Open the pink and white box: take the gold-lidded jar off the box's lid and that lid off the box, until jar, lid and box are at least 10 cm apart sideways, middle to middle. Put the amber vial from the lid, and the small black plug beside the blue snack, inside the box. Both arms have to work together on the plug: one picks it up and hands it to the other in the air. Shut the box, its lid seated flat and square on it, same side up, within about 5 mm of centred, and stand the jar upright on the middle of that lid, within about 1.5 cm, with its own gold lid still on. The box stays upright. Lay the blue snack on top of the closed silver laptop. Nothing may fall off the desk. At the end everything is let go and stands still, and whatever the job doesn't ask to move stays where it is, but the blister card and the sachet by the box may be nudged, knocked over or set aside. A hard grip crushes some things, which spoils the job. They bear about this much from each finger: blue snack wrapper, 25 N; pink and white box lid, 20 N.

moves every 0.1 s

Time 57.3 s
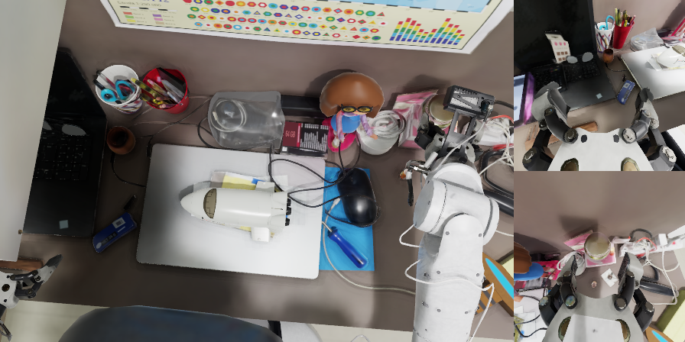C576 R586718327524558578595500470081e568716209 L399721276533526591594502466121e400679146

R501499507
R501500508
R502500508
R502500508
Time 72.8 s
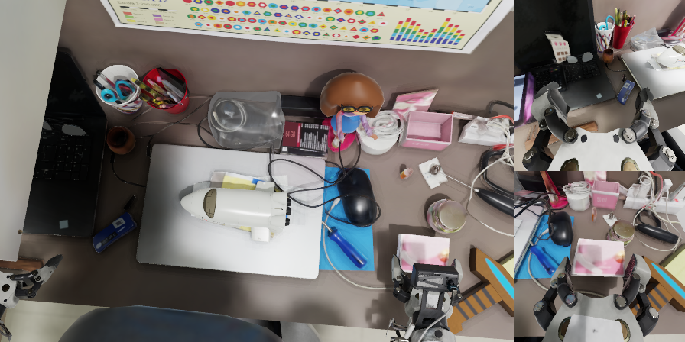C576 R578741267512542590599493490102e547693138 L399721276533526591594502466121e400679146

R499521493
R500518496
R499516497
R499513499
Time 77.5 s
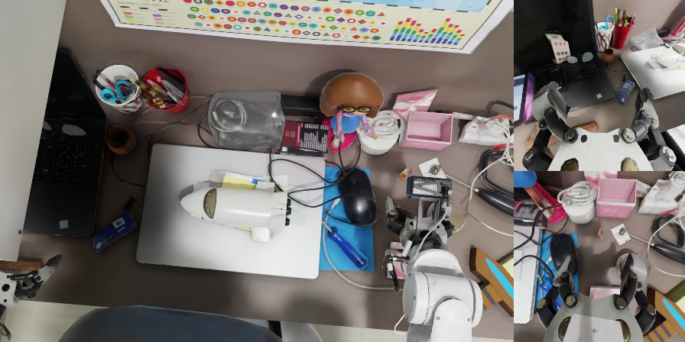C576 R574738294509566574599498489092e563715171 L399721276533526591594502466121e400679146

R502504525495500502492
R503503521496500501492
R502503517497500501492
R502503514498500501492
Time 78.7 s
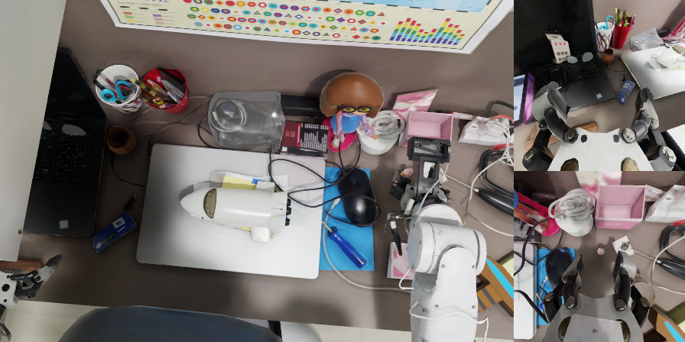C576 R576742307507575566599501489058e568717191 L399721276533526591594502466121e400679146

R501500501500500500492e506497500
R501500500500500499492
R500500500500500500492
R500500500500500500492
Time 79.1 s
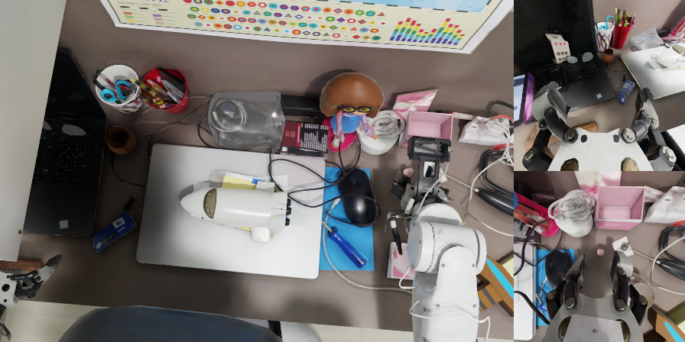C576 R576742308507574566599500489047e569717191 L399721276533526591594502466121e400679146

R500500500500500500492
R500500500500500500492
R500500500500500500492
R500500500500500500492
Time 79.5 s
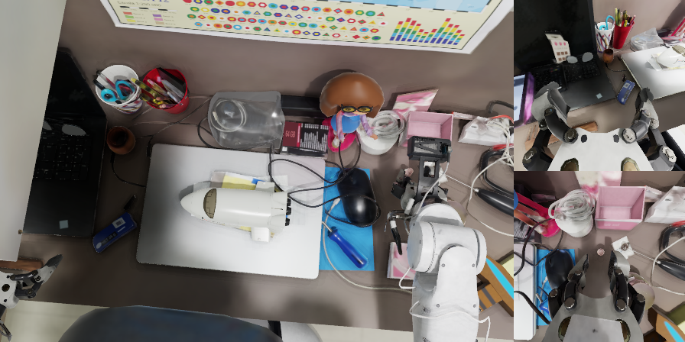C576 R576742308507574566599500489037e569717191 L399721276533526591594502466121e400679146

R500500500500500500492
R500500500500500500492
R500500500500500500494
hold
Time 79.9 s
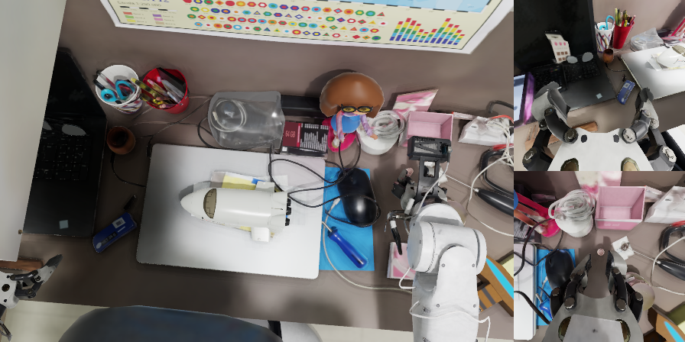C576 R576742308507574566599500489028e569717191 L399721276533526591594502466121e400679146

hold
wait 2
R501506502
R501511504
R501512504
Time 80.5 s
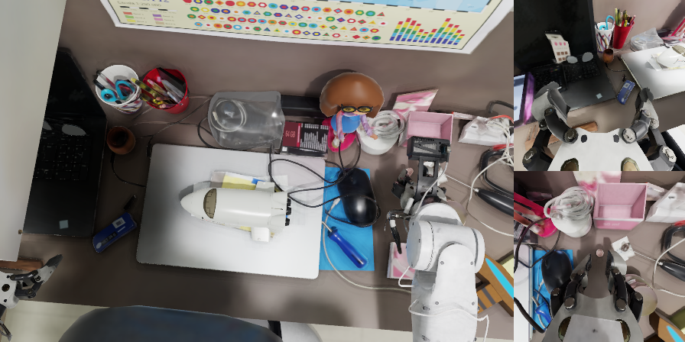C576 R576744308507575566599500489027e569717191 L399721276533526591594502466121e400679146

R500507503
R500505503
R500506503
R500507503
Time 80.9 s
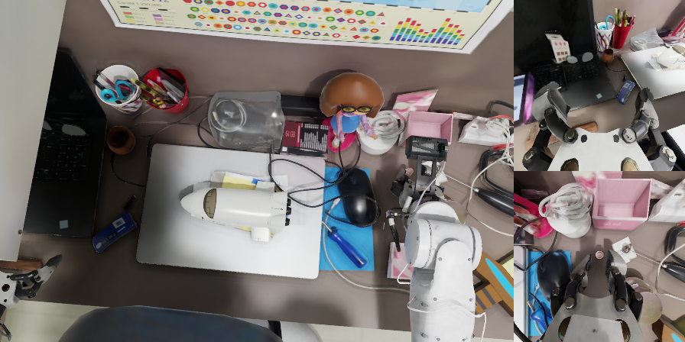C576 R577747309507575566599500489027e569717192 L399721276533526591594502466121e400679146

R499507502
R499507503
R499505502
R500502501
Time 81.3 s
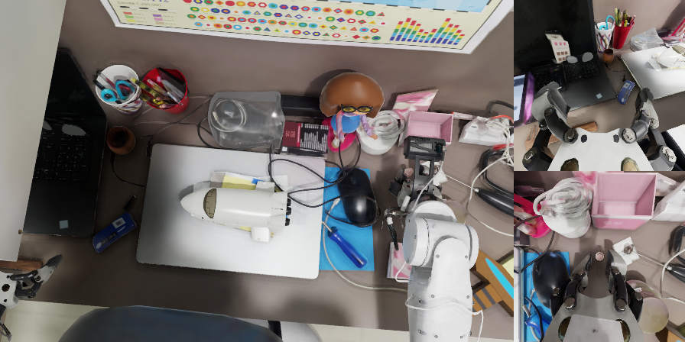C576 R577749310507575566599500489027e568717192 L399721276533526591594502466121e400679146

hold
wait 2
R500499501500500500494
R500500501500500500494
R500500500500500500488
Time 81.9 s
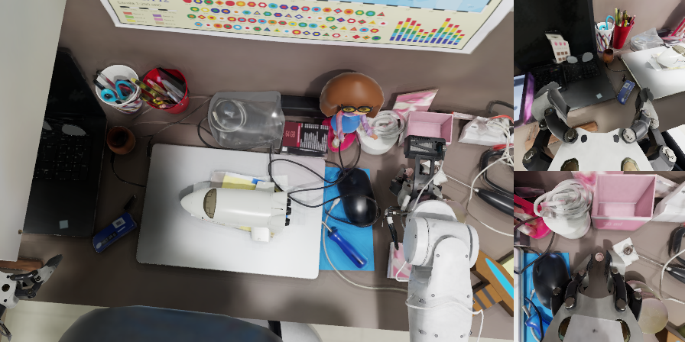C576 R577749310507575566599500489021e568717192 L399721276533526591594502466121e400679146

R499500499500500500488
R499500500500500500490
R500500500500500500492
R500500500500500500493
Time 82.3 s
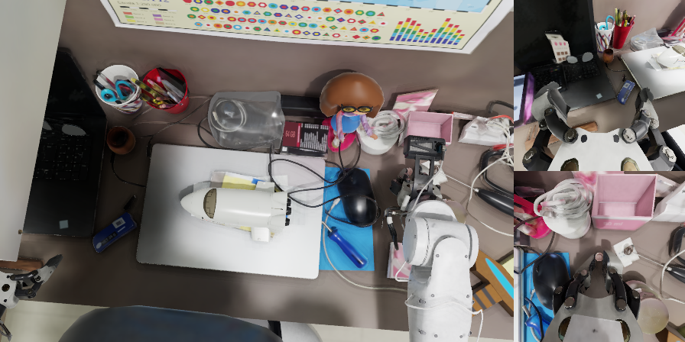C576 R577749310507575566599500489013e568717192 L399721276533526591594502466121e400679146

R500500500500500500495
R500500500500500500504
R500492500
R500484501
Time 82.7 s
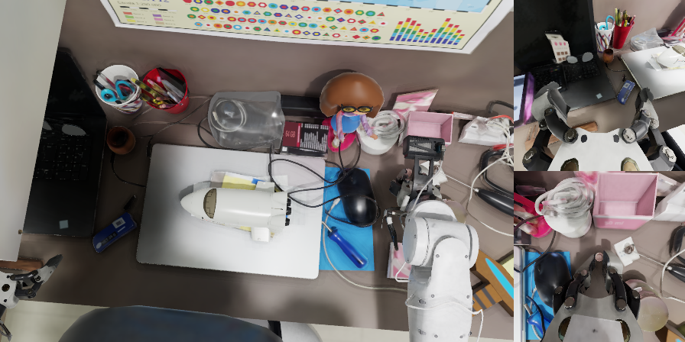C576 R576748310507575566599500489013e569717193 L399721276533526591594502466121e400679146

R501471503
R502462504
R505461513
R507463521
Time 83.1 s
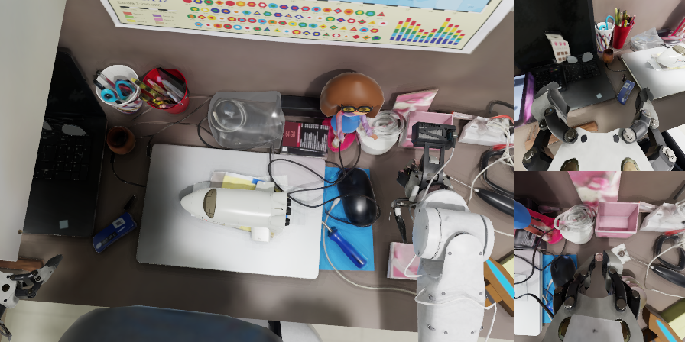C576 R577735313507575566599500489013e571716199 L399721276533526591594502466121e400679146

R510476529502500500500e516489530
R511487535e514488529
R510495525501500499500
R508498526
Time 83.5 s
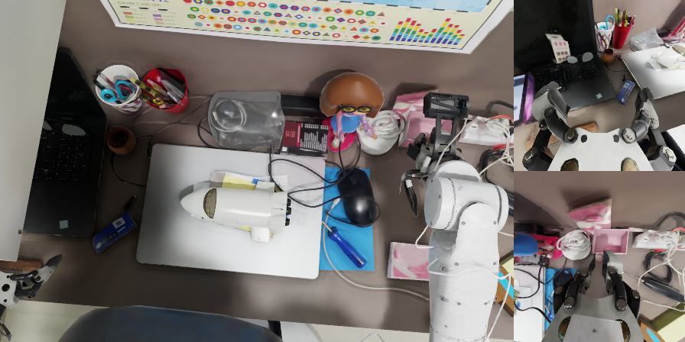C576 R581730324507574567599500489013e575712210 L399721276533526591594502466121e400679146

R510502531502500499500
R508501525
R504510519500500500500e503494514
R504518517499500501500e502495513
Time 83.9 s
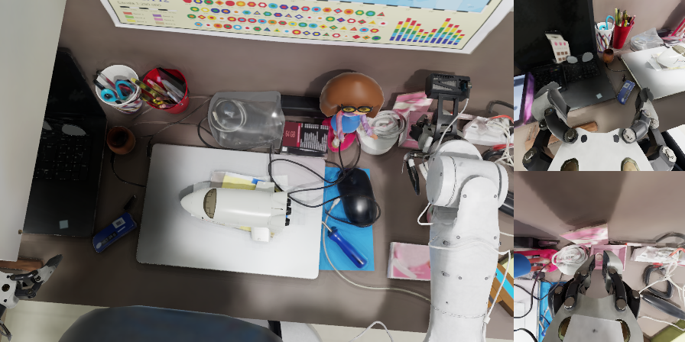C576 R583732333507572569599500490013e575710216 L399721276533526591594502466121e400679146

R504517512
R502514507498500500500
R500515504
R500514503
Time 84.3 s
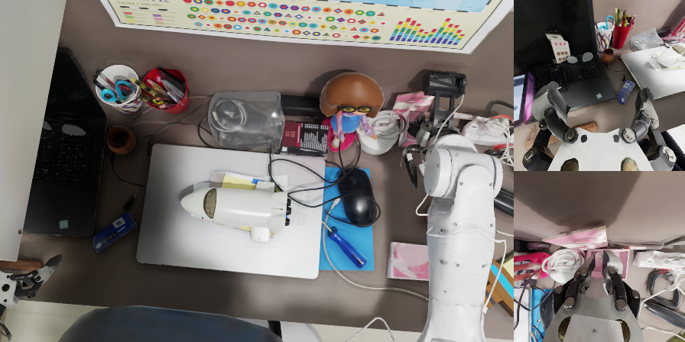C576 R584739337507574567599500489013e575710219 L399721276533526591594502466120e400679146

R500512502
R500509501
R500507500
R500508500
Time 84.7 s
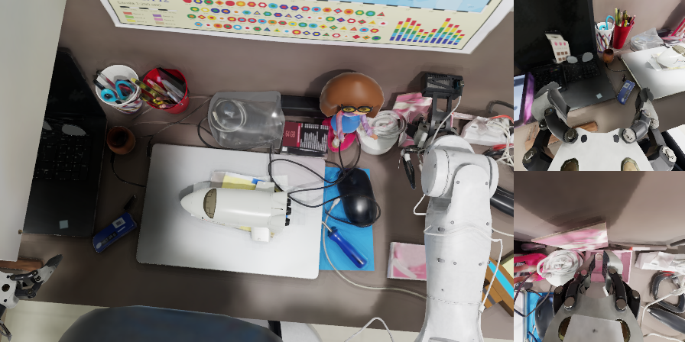C576 R584742337507574567599500489013e574710219 L399721276533526591594502466120e400679146

R500509499
R500509499
R500508500
R500504500
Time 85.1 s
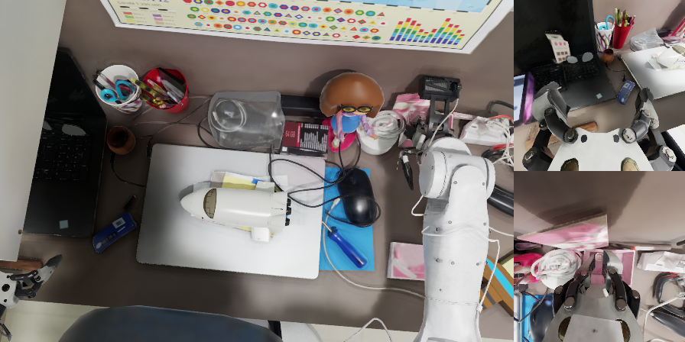C576 R584745337507574567599500489013e574711218 L399721276533526591594502466120e400679146

R499502499
hold
hold
hold
hold
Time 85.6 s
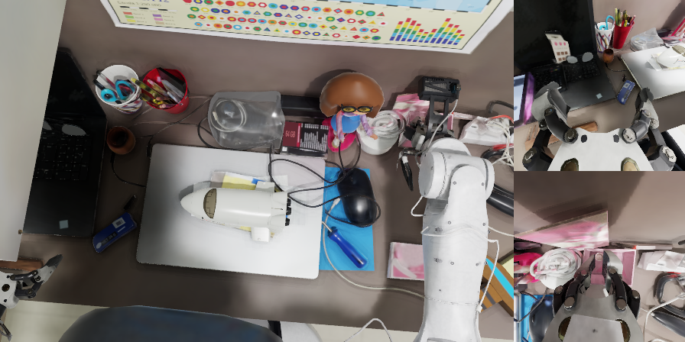C576 R584746337507574567599500489013e574711218 L399721276533526591594502466120e400679146

R500500500499500500514
R500500500499500500510
R500499501500500500506
hold
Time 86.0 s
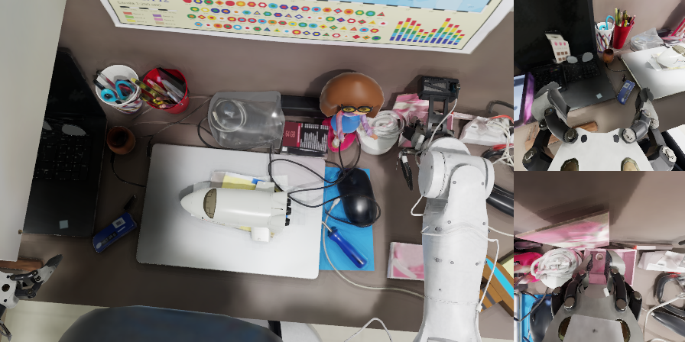C576 R584746337507575566599500490022e574711219 L399721276533526591594502466120e400679146

hold
hold
R501491500
R500483500
R500472499
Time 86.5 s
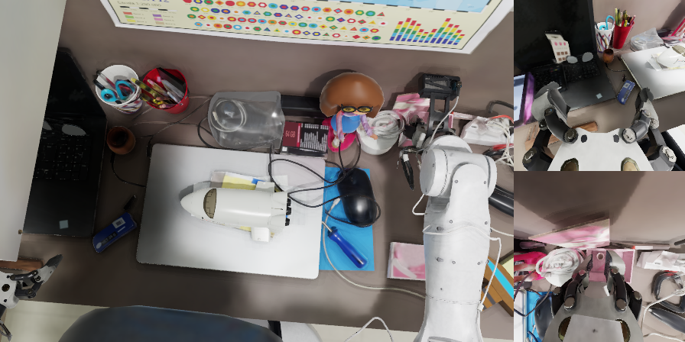C576 R584742336507575566599500490022e574710218 L399721276533526591594502466120e400679146

R501466497
R499467482504496500500
R497470468506492500500
R498480461504491499500
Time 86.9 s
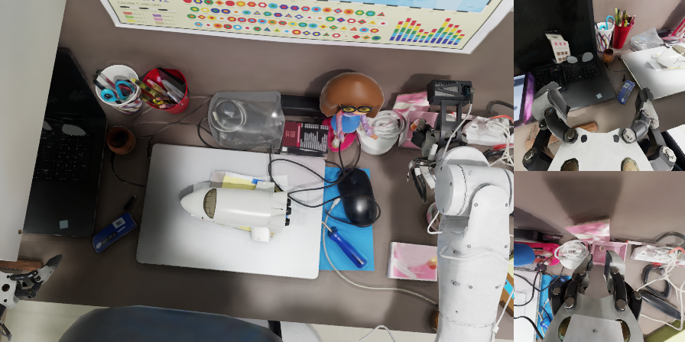C576 R582729328501571570600501497022e578710211 L399721276533526591594502466120e400679146

R498484464504492499500
R498487469503494500500
R498489473503495500500
R498490477503495500500e510494473
